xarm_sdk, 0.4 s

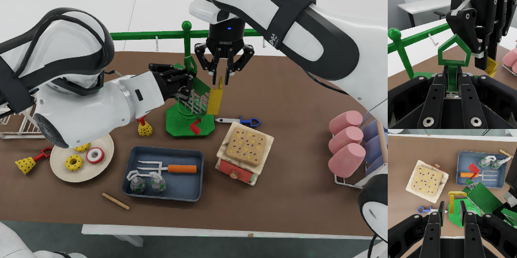R 426 -52 380, -22 3 -97, -2 100 3, 28. L 431 24 394, 71 -62 -34, -66 -75 0, 13. Camera -14 -2 856, 52 2 -85, 3 -100 0
right.set_servo_cartesian([426.3, -51.8, 380.3, 178.0, -12.7, -178.5])
right.set_gripper_position(272)
left.set_servo_cartesian([430.6, 23.7, 393.6, -179.4, -70.1, -41.5])
left.set_gripper_position(129)

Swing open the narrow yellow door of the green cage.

right.set_servo_cartesian([428.4, -54.2, 399.2, 178.0, -12.8, -179.1])
left.set_servo_cartesian([431.5, 23.8, 393.7, -179.4, -70.1, -41.6])
left.set_gripper_position(5)
